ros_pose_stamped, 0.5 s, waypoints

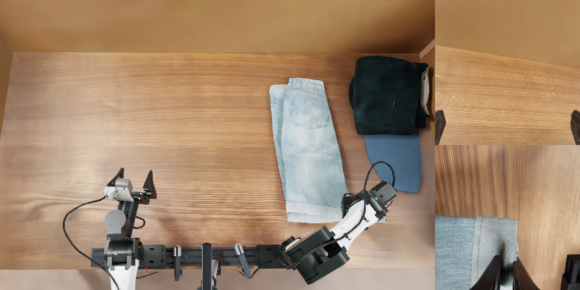R 122 -450 96, -5 -11 -99, -100 1 5, 10. L 243 228 199, 98 -15 -13, -12 -96 24, 93. Camera -1 -3 1388, 27 -1 -96, 0 -100 1
right_pose: {position: {x: 0.1215, y: -0.4502, z: 0.0958}, orientation: {x: 0.703, y: -0.709, z: 0.021, w: 0.054}}
right_gripper: {position: 0.0103}
left_pose: {position: {x: 0.2435, y: 0.2284, z: 0.1992}, orientation: {x: 0.751, y: 0.033, z: 0.647, w: 0.128}}
left_gripper: {position: 0.0932}

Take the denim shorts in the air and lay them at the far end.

right_pose: {position: {x: 0.1357, y: -0.4651, z: 0.1786}, orientation: {x: 0.706, y: -0.691, z: 0.089, w: 0.124}}
right_gripper: {position: 0.0000}
left_pose: {position: {x: 0.2433, y: 0.2147, z: 0.2353}, orientation: {x: 0.751, y: -0.013, z: 0.645, w: 0.141}}
